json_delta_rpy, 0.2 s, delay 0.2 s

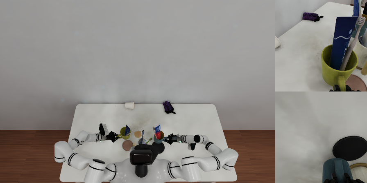R 293 -221 119, 29 54 -79, -88 47 0, 17. L 326 182 116, 28 -64 -72, -92 -39 -1, 15. Camera -162 41 1469, 57 -2 -82, -3 -100 1

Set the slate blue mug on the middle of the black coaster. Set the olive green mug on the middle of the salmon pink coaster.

{"right": {"position": {"x": -11.7, "y": 0.2, "z": -2.9}, "grip": 0.00}, "left": {"position": {"x": -12.4, "y": -1.1, "z": -4.7}, "rotation": {"roll": -0.2, "pitch": 0.1, "yaw": -2.2}, "grip": 0.00}}
